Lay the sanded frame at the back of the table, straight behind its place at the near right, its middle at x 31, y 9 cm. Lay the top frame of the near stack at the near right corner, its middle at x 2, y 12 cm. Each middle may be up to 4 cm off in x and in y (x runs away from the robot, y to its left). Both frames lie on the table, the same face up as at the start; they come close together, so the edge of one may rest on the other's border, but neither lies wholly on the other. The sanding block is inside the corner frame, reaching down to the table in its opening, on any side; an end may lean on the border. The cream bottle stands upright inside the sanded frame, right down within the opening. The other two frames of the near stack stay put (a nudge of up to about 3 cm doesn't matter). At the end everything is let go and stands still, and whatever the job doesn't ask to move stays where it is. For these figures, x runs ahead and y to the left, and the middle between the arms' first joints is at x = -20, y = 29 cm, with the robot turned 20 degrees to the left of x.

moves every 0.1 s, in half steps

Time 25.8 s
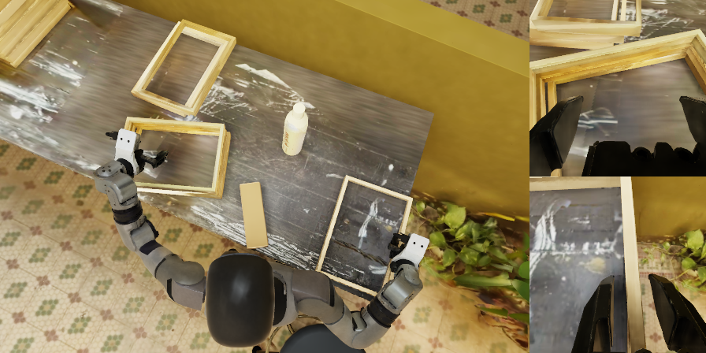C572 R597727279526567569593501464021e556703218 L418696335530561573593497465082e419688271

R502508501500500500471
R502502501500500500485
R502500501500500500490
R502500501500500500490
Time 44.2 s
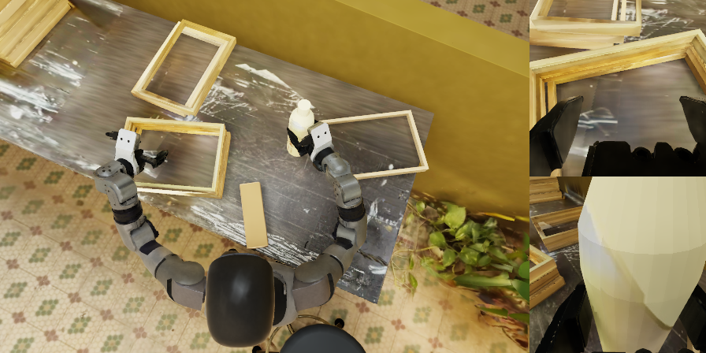C572 R518684350448522583585499553058e554696276 L418697335530561573593497465082e419688271

R501458496505500504490
R501468498508500502490
R502472501508500502490
R500472500510500503490
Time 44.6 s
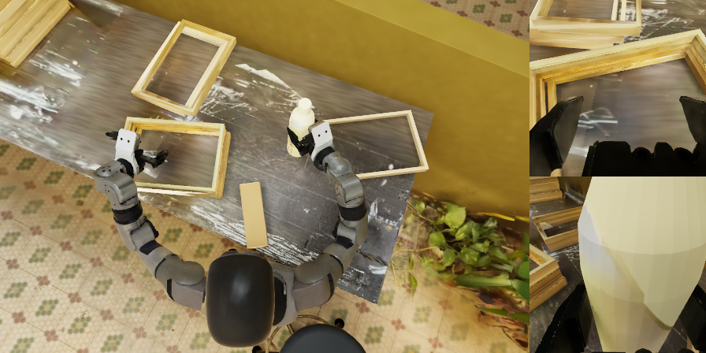C572 R518683349448523582585500553058e554695277 L418697335530561573593497465082e419688271

R500472500510500503490
R500472500510500503490
R500472500510500503490
R500472500510500503490
R498474499508500501490
R498480499508498501490
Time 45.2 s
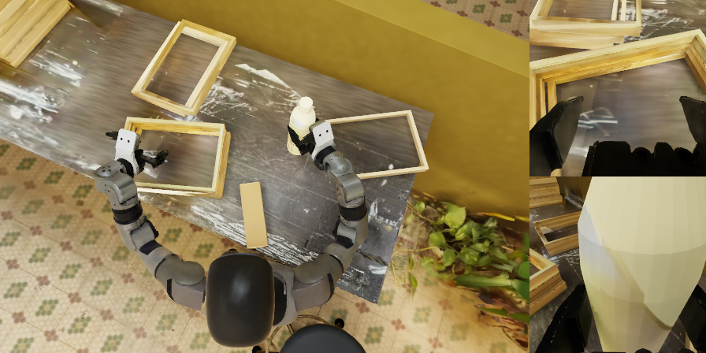C572 R518681349448521583585500553058e554694277 L418697335530561573593497465082e419688271

R498490499
R500494500
hold
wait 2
R502494501
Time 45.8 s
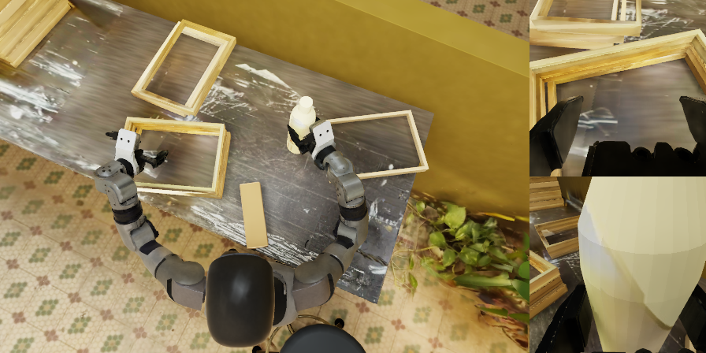C572 R518679349448519583585499553058e554694277 L418697335530561573593497465082e419688271

R502486501
R502480501
R502482501
R523490501497506501490
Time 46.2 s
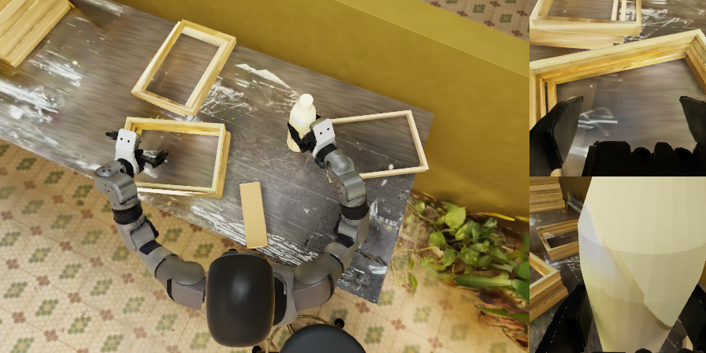C572 R518676349448518583584498554058e554692278 L418697335530561573593497465082e419688271

R543498504497512501490
R585500511497522501490
R613502514497528503490
R634502516499532504490
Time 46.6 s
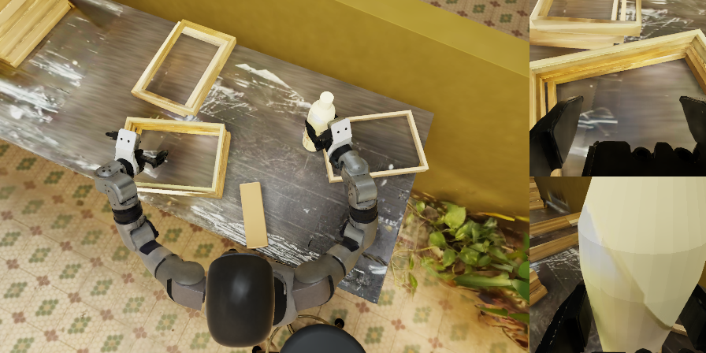C572 R530676350457519588590498544058e557691275 L418697335530561573593497465082e419688271

R636498515501534504490
R636496515501532503490
R638498516501534503490
R638500516499534502490
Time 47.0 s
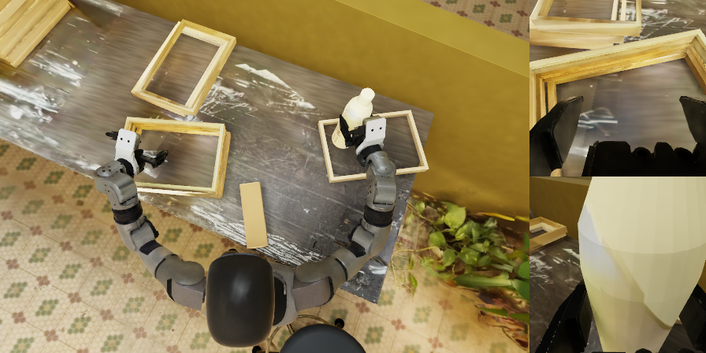C572 R556676354477518595597500524058e562688271 L418697335530561573593497465082e419688271

R634502515499532502490
R622510513499530502490
R606518510500526500490
R575536508498518499490
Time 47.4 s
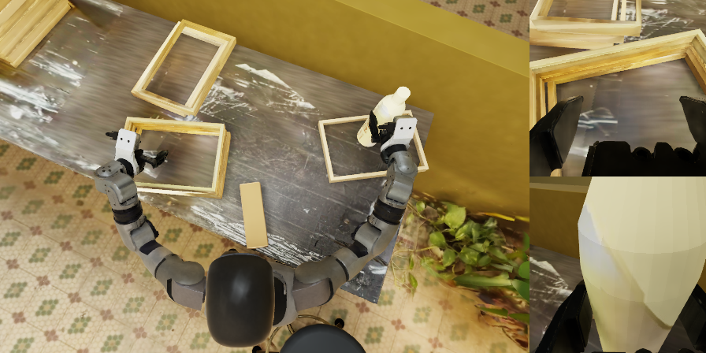C572 R576678356493518598600502507058e562685271 L418697335530561573593497465082e419688271

R551546504499512497490
R520546504
R506544502
R499536502
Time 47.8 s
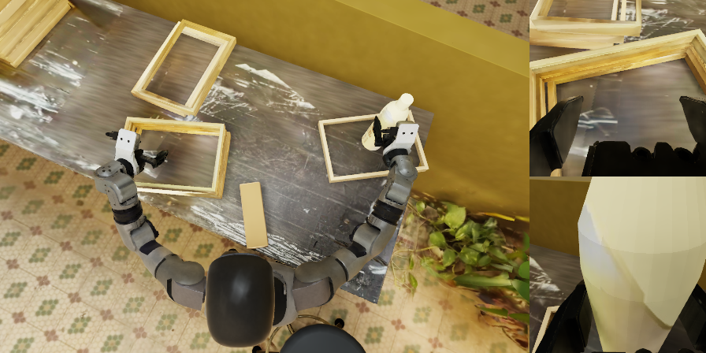C572 R581686356497519598600502503058e562687271 L418697335530561573593497465082e419688271

R502526501
R502524501
R502526501
R502522501
